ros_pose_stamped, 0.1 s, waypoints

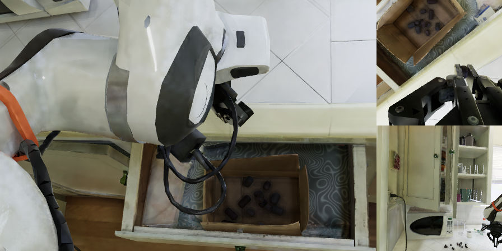R 437 -289 69, -4 1 -100, 92 39 -3, 12. Camera 174 -311 711, 38 11 -92, -35 -90 -26
pose: {position: {x: 0.4372, y: -0.2887, z: 0.0686}, orientation: {x: -0.552, y: -0.834, z: 0.007, w: 0.020}}
gripper: {position: 0.0120}

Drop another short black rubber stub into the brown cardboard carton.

pose: {position: {x: 0.3534, y: -0.2863, z: 0.0328}, orientation: {x: -0.490, y: -0.872, z: 0.004, w: 0.003}}
gripper: {position: 0.0000}
